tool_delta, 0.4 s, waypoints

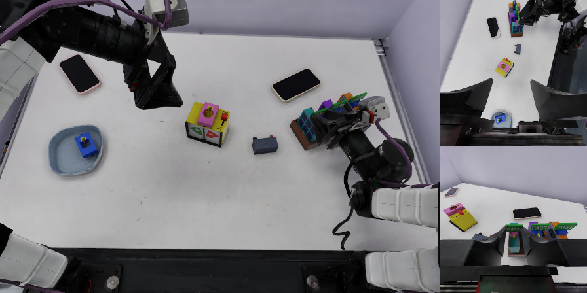R 269 571 370, -39 0 92, 92 3 39, 39. L -71 395 328, 79 59 19, 26 -3 -97, 95. Camera 698, 3 90 44, 100 -3 0

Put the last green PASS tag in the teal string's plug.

R499500501500500500512 L450463578464482538482
